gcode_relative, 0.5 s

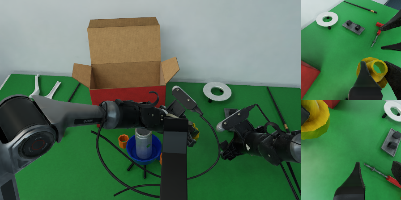R 316 -205 87, 64 21 -74, 54 -81 24, 59. L 313 -79 139, 42 -62 -66, -83 -56 -1, 34. Camera -196 11 752, 71 3 -70, 5 -100 0

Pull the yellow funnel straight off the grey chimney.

T1 G91 G1 X-1.9 Y-52.6 Z-8.4 A-2.2 B8.9 C-11.9 S51.1
T2 G91 G1 X6.4 Y-24.7 Z-65.5 A-1.8 B-0.3 C3.5 S0.0
